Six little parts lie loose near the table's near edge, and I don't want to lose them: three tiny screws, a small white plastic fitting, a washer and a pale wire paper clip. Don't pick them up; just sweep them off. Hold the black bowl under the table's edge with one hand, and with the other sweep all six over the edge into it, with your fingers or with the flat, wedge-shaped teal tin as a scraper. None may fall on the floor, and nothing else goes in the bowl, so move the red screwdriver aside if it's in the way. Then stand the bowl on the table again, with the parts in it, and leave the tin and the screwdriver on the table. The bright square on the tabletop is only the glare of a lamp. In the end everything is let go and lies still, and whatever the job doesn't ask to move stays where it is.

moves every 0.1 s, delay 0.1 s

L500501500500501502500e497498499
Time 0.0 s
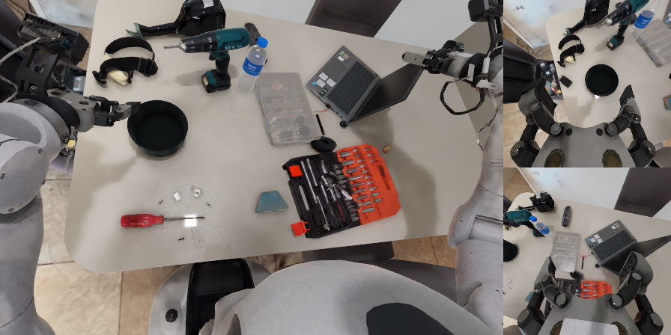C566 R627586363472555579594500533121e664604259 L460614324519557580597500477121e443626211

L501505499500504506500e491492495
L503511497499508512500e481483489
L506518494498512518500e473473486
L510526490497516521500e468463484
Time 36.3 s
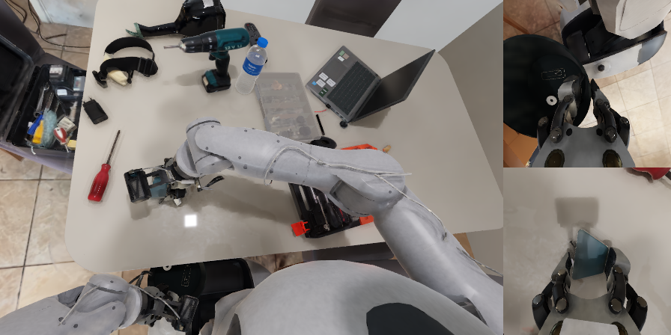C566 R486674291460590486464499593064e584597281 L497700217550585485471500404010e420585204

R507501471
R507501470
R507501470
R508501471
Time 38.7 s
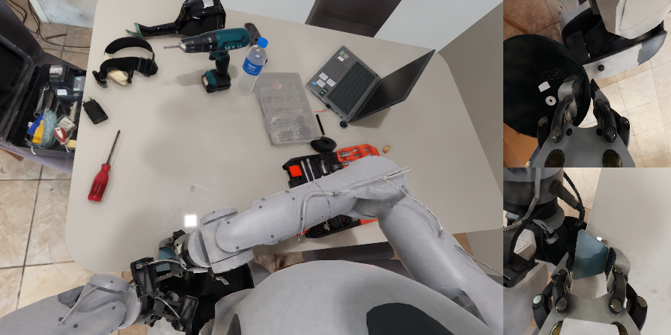C566 R495674247459590485464500593064e594605281 L497700217550585485471500404010e420585204

hold
hold
R501501501501500500460 L497500487
R501501501500500500460 L493500473
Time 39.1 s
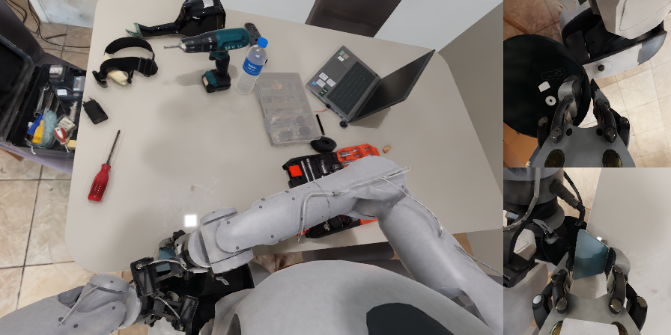C566 R495674247459590485464500593061e594604282 L497700217550585485471500404010e420585204

R510492507500502500460 L490497463
R518484513500503500460 L490495464
R523487520500504500460 L486484473499498500491
R526494523500505500490 L483474481499497500491
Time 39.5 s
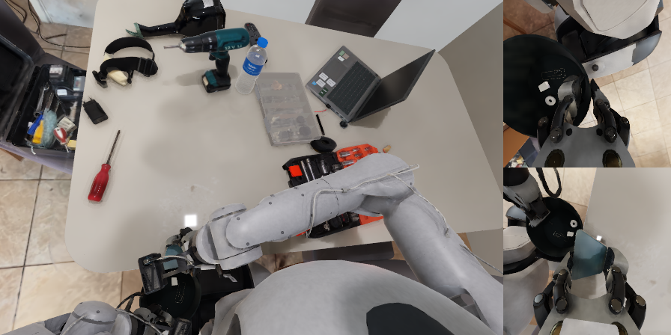C566 R499672250459590485466500594059e598603283 L493698205550585486472501404010e419578204

R519499517501504500490 L487481490
R518498516501504501490 L488480494499499500491
R521498517500504501490 L486472498500497499491
R519499516500504500490 L486478497
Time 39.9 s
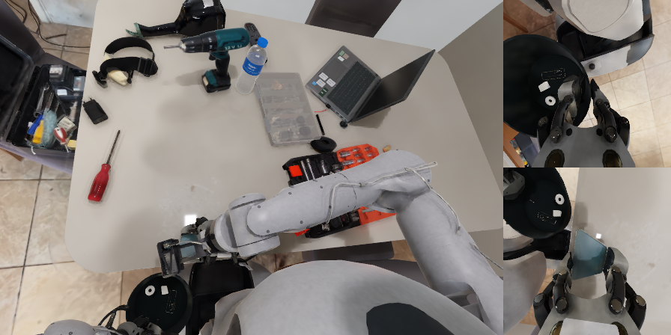C566 R507671256459590488472500596059e608602285 L488689202552585488475501403010e419565209

R519499516500504500490 L486478496499498501491
R522498518500504501490 L486472498500497500491
R518498516500503500490 L487477497
R519498516501503500490 L487477497499498501491
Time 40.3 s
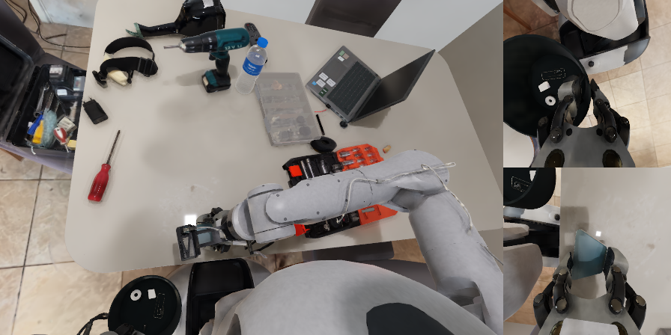C566 R515671262458590490476500597059e617600285 L482679201552585489479501402010e422550214

R522498518501504501490 L485472498499496500491
R518499516500504501490 L486478498
R512507511 L485478502500498501491
R507513506 L485473507500496500491
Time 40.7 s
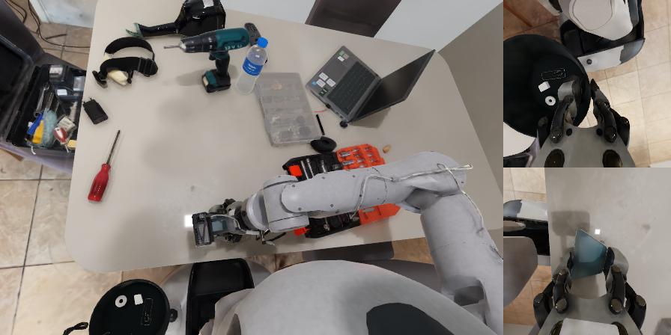C566 R522671268457590492480500598059e625599285 L477669200552585491482500402010e427539219

R506512504500501499490 L487482504
R503505502 L493493516500498501491e509489506
L498496528500497500491e506492504
L498499535501498500491
